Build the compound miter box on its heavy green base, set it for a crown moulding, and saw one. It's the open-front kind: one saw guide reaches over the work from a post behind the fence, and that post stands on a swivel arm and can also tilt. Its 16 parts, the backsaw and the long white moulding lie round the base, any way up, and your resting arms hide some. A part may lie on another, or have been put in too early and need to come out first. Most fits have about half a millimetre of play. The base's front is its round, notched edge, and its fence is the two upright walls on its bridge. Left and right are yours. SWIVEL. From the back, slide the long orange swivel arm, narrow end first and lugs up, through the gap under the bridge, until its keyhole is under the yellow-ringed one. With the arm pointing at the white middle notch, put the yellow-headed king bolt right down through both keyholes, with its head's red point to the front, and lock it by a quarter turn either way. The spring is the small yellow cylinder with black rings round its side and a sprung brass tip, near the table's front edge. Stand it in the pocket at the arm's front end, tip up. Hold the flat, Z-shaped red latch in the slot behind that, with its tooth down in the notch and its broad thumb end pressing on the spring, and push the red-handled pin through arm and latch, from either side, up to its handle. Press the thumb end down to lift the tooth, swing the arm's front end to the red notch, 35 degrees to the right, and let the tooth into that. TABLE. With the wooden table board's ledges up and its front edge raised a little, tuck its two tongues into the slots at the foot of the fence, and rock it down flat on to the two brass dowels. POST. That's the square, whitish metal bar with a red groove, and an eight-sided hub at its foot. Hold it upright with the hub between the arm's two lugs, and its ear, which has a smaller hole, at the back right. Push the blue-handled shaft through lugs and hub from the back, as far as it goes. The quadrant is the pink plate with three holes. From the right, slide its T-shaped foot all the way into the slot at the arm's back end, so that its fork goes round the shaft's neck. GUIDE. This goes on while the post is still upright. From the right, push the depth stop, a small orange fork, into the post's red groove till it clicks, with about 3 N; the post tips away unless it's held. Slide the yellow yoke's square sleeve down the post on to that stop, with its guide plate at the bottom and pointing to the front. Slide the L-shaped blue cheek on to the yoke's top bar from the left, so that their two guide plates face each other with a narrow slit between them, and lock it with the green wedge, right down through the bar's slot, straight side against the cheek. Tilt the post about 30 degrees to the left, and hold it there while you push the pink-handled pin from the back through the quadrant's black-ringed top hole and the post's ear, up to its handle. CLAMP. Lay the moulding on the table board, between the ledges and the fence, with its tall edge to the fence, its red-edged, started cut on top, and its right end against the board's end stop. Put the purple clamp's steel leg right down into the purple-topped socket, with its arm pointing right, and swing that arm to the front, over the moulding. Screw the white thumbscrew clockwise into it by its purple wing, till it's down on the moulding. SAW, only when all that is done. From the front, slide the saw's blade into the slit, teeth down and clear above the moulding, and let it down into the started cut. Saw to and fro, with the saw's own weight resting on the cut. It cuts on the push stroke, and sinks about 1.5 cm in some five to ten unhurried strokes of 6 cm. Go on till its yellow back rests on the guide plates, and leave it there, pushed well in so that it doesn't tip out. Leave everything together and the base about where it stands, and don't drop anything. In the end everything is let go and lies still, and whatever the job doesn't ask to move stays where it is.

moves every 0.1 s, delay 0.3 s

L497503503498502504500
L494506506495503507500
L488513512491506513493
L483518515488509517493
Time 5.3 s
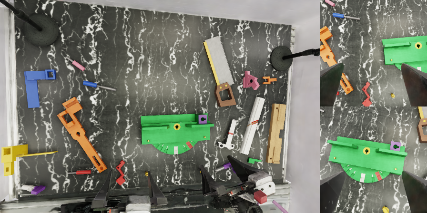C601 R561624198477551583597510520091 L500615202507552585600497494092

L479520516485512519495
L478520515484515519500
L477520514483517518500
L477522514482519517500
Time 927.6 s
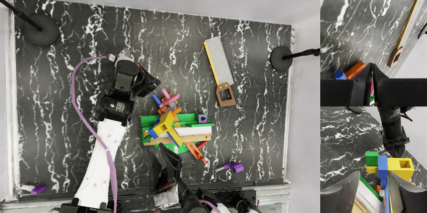C601 R518643204437496577569451554045 L527666264557569545554427543000

L502500497
L501500498
L501500498
L501500498
L501500498
L501500498
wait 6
R510495502497502498500
R520490503494503496500
R530491513489506495513
R536489523486508496513
R535494529486509497510
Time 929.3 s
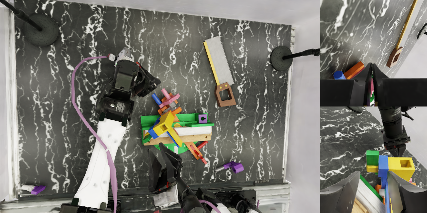C601 R519645204437501577567450555045 L527666264557569545553427544000

R533504530483509495500
R531506527482508496500
R528501523483507498500
R532497521484508500500
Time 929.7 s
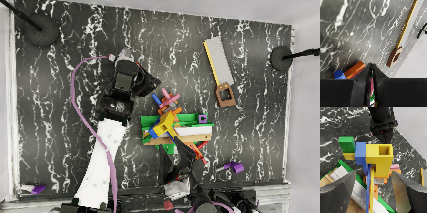C601 R531644211446514583570452554058 L527666264557569545553428544000

R533497519483509501500
R530496516485508502500
R533496515484510503500
R536497513484510503500
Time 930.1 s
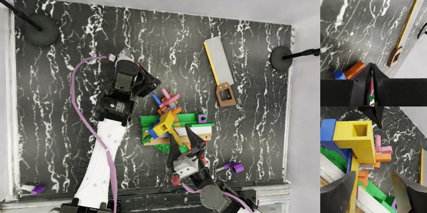C601 R541648218454531583572458555058 L527666264557569545553428544000

R531495509486509504500
R534494508485511504500
R536495505485512505500
R530493504487510505500
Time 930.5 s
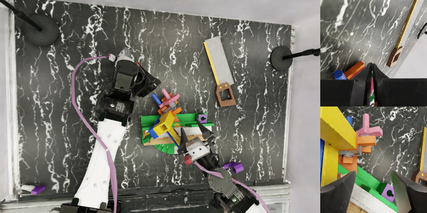C601 R553652222464546581577466553058 L527666264557569545553428544000

R534494502486512505500
R535495500485512506500
R528491499488511506500
R532493497487513506500
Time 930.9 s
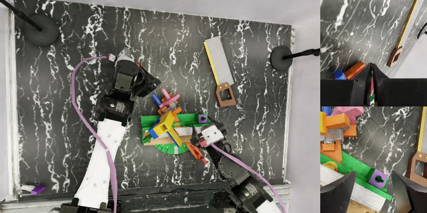C601 R564655223473558577583474549058 L527666264557569545553428544000

R534494494486514506500
R526491495489511506500
R531491493488513507500
R531492490487514507500
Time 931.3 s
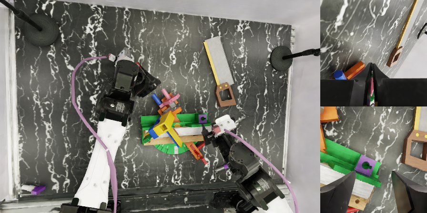C601 R574658222480569570589483542058 L527666264557569545553428544000

R535493486485517508500
R539493484484520508500
R537494480483520509500
R534494477482520509500
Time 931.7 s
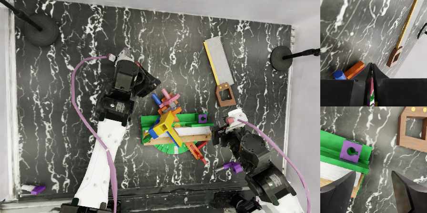C601 R585660219487578561595492531058 L527666264557569545553428544000

R531493475483520509500
R529493474483521509500
R526494472483521510500
R525493471483522510500
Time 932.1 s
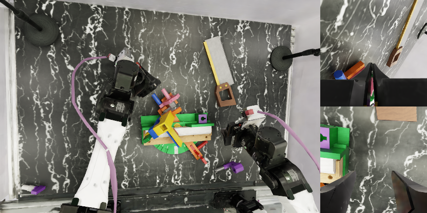C601 R597662213494587548599501511058 L527666264557569545553428544000

R522492471483522510500
R520492470483522510500
R517492470483522510500
R516493469483522510500
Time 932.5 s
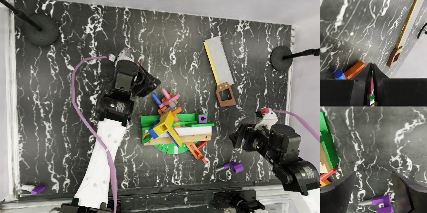C601 R605663205495594534599509489058 L527666264557569545553428544000

R513492469482522510500
R511492469482522511500
R509492470482523511500
R507492469482523511500
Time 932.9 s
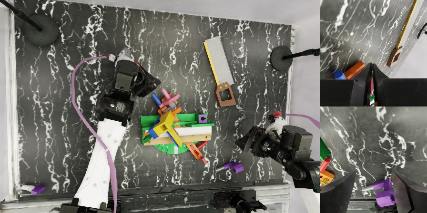C601 R611663198493598520593513467058 L527666264557569545553428544000

R505492469482523511500
R503491469482523511500
R501492469481524512500
R499492469480524512500
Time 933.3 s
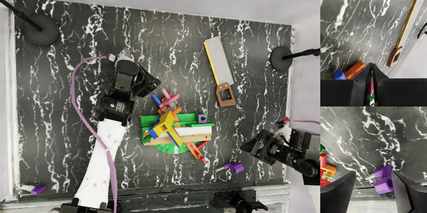C601 R615662191488599509583515446058 L527666264557569545553428544000

R496493468480524513500
R494493468480524513500
R492494467480524514500
R490494468479524514500
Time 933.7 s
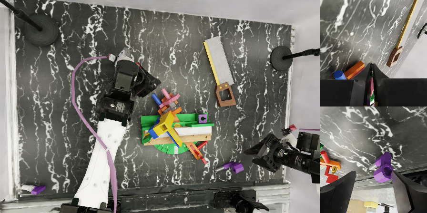C601 R617661185480598500567514427058 L527666264557569545553428544000

R488496470480523514500
R487496474481520513500
R487496478485516511500
R487496482488512509500
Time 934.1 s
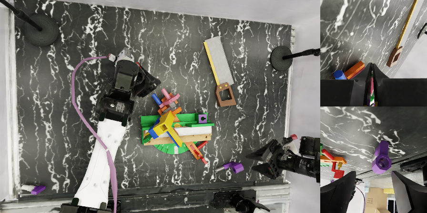C601 R618661179469595493549509413058 L527666264557569545553428544000

R487497485490509508500
R487499486491508507500
R488499487491508506500
R490500488492507506500
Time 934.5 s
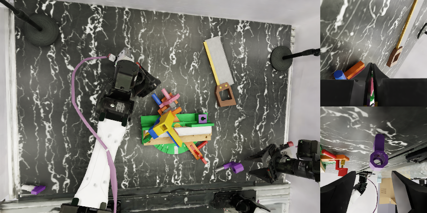C601 R616662176462592489538505408058 L527666264557569545553428544000

R492498491494506505500
R494497494496505504500
R495496495496504503500
R495495495496504503500
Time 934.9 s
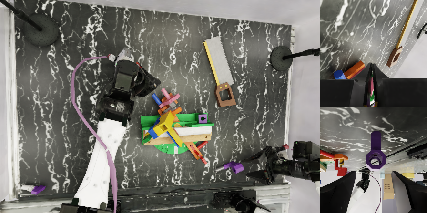C601 R614664174459590487535502406058 L527666264557569545553428544000

R495495495496503503500
R495495495496503503500
R496495494496503503500
R496495494496502503500
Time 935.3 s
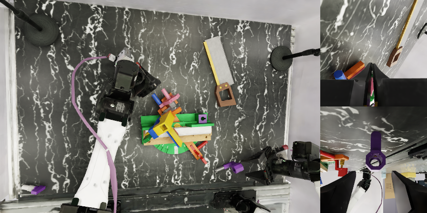C601 R614664174459590487533502406058 L527666264557569545553428544000

R497496494497501502500
R497497495
R498499497
hold
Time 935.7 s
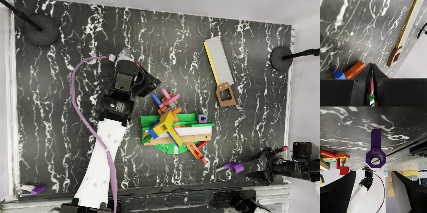C601 R613663173457589486531501405058 L527666264557569545553428544000

hold
hold
hold
R497507499501500500500
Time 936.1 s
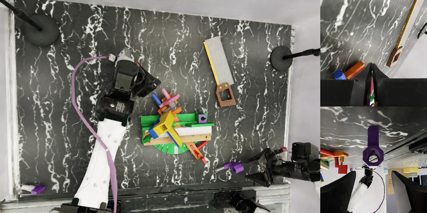C601 R612663173456588485531499405058 L527666264557569545553428544000

R494513498501501500500
R494513499
R495514503503501499500
R496513507505500498500
R496514507505500498500
R498511507505500498500
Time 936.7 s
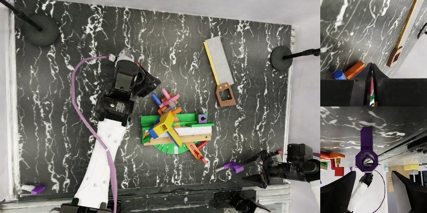C601 R610665170454587483529496404058 L527666264557569545553428544000

R499510508505500498500
R498510508505500498500
R497510507504499498500
R496511506504499498500
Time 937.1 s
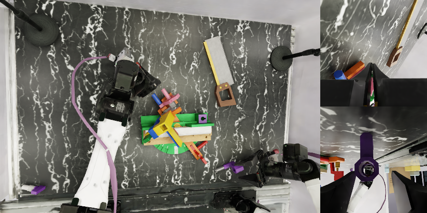C601 R609668169454587483529497404058 L527666264557569545553428544000

R498509507504499498500
R499507507504500498500
R501505507504500498500
R501504507504500499500
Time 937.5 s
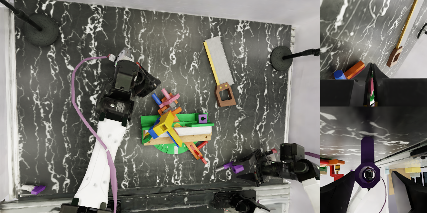C601 R608670169454587483529497404058 L527666264557569545553428544000

R501503506504499499500
R501503506504499499500
R501502506503499499500
R501502504
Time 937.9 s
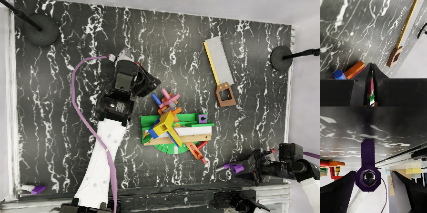C601 R608671170454588484529497404058 L527666264557569545553428544000

R500501502
hold
hold
R500499500500500500460
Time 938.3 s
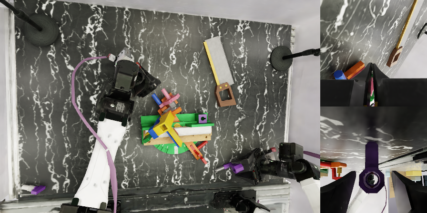C601 R608672171455588486529499404058 L527666264557569545553428544000

R500499500500500500460
R500499500500500500460
R500499500500500500470
R500499500500500500470
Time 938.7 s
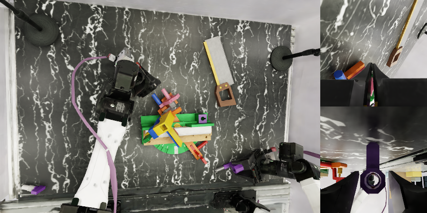C601 R608672171455588486529500404032 L527666264557569545553428544000

R500499500500500500469
hold
hold
hold
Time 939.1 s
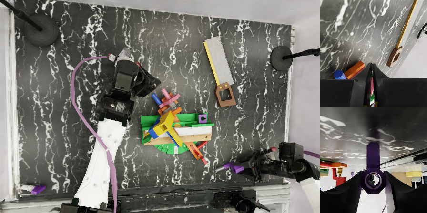C601 R608672171456588486529500404032 L527667263557569545553428544000

hold
R501487501501499500490 L500493501502504502500
R501475503502498500490 L500486502505507504500
R500461506506494501490 L502482500508512506500
R499451508509490503490 L505479499512517507500
R497457504508489504490 L506482498511517507500
R494461502509485506490 L508484493512520508500
R492466501510483507490 L512484490513522508500
R492469504513480507490 L515485488515525509500
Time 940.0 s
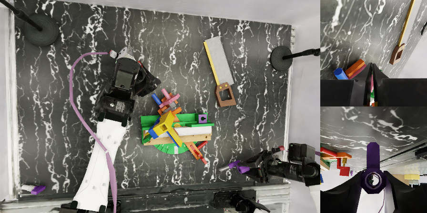C601 R609661175458591493535509407032 L527663263557569544561428534000

R492470507517479507490 L516484487516526509500
R493474509518478507490 L515482487518527509500
R493477510519478507490 L514480488518527508500
R493479511519477507490 L513479488519527508500
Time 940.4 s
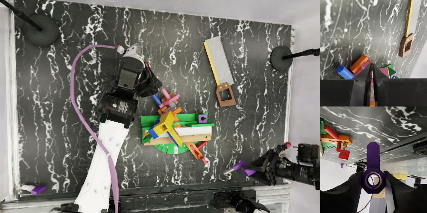C601 R608653177456590496549520415032 L529661260560570540571431515000

R493481512519477507490 L514476489520527507500
R493483513519477507490 L515475489521527507500
R493484514520477507490 L515474488521528507500
R493486515519477507490 L515471489522528506500
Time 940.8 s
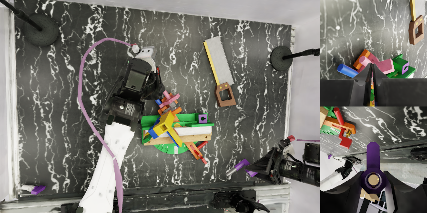C601 R607647179453588502564536432032 L533660256562570535577437490000

R493488517519477507490 L514468490523528505500
R492489518519477507490 L514468490523527504500
R492490518519477507490 L514468490523527504500
R492490519520477507490 L515469490522527504500
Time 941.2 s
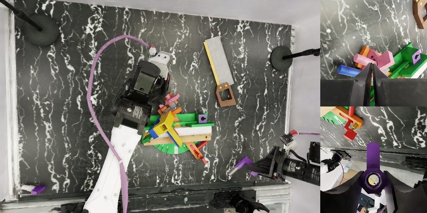C601 R605644183449586508575548454032 L536659252565570530575446463000

R492490521520476507490 L515469490522527504500
R491490522521476507490 L515470490521526503500
R491491522521476507490 L514471490520525503500
R490491522521477507490 L513471491519522502500
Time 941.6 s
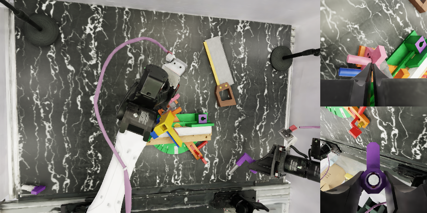C601 R604641186445583510580556479032 L539657249568569526567457439000

R490491523521477508490 L512470493518521501500
R489492524521477508490 L511471493516518500500
R488493524521477508490 L510472494514516499500
R487493524521477508490 L509475496511512498500
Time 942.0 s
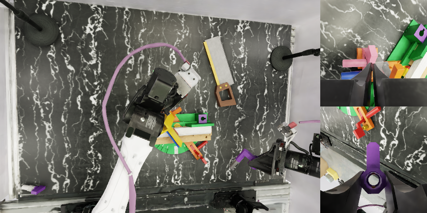C601 R602640191440579512580560506032 L542655246569569522555469423000

R487493525522477508490 L508476497509509498500
R486493526523477509490 L507477497507506497500
R485493526523477509490 L506477498506505497500
R484494527523477509490 L506477498505504497500
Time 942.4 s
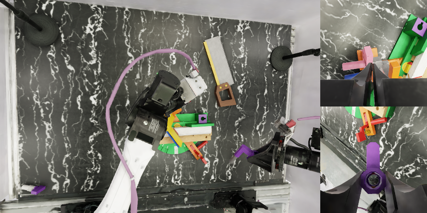C601 R600639196434575511573560533032 L543654245570568520548476415000

R483494528523477509490 L506478498505504497500
R483494528524478510490 L506480498504503497500
R482494528524478510490 L505484498503503497500
R481494528524478510490 L503492499
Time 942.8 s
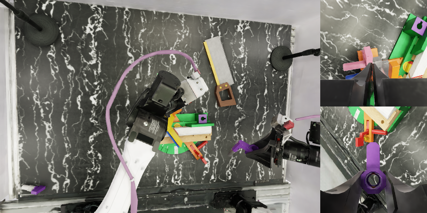C601 R597638201429570509561554557032 L543652244571568520546477414000

R480494530525478510490
R479495530525478511490 L499505500
R479496529525479512490 L499506500
R478497530525479512490 L499506501
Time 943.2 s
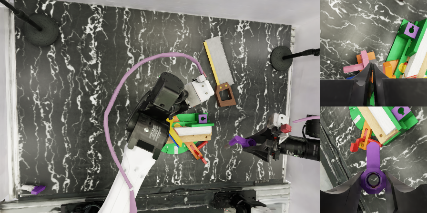C601 R594638207424565507545545577032 L545646244574564520542479412000

R476497530525479512490 L499506501
R475500531526479513490 L499505501
R474502530527480513490 L499505501
R476507528525482513490 L499505501
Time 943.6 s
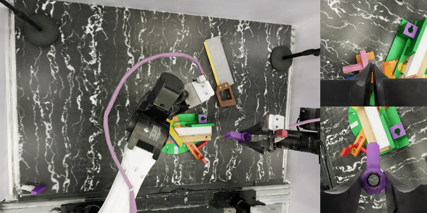C601 R589639213420560502526532591032 L545646244574564520542479412000

R478509526522485512490 L499505501
R481510523519488511490 L499505501
R486507519514491509490 L499505501
R489508514511494508490 L499505501
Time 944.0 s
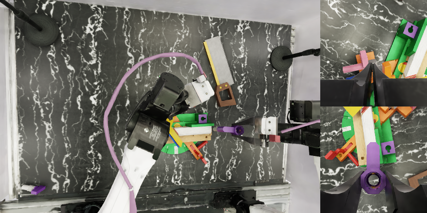C601 R584642218416554498508515599032 L545646244574564520542479412000

R491509510507496507490 L499505501
R491510509506497507490 L500505501
R492511508505497507490 L500504500
R492511508504497507490 L500504500
